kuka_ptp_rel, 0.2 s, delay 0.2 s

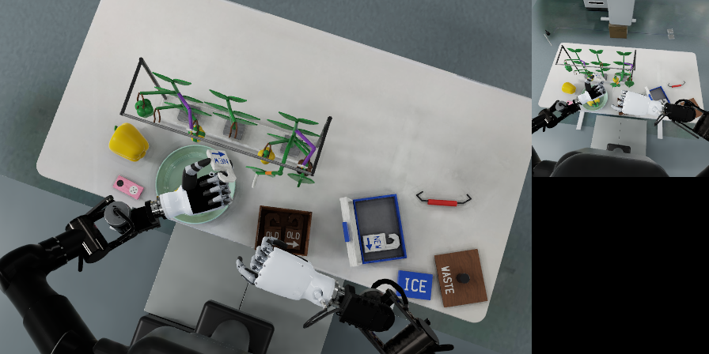R joints 67 -49 22 114 -114 -20 22, 263 14 366, -9 71 -70, -9 70 71, 48, tips -27 111 188, -31 180 207, -38 125 157, -59 130 148, -79 136 140. L joints -26 40 -29 -88 -70 -25 20, 434 155 280, 72 -17 68, 31 -79 -53, 41, tips 9 109 197, 11 184 203, 23 127 151, 45 133 146, 66 138 140. Camera 279 -9 1560, 12 5 -99, 35 -94 0

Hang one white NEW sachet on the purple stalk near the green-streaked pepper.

R: GRIP(55.3)
L: PTP_REL {A1 0.09, A2 -0.37, A3 -0.14, A4 0.04, A5 0.39, A6 -0.24, A7 -0.34}
L: GRIP(25.3)
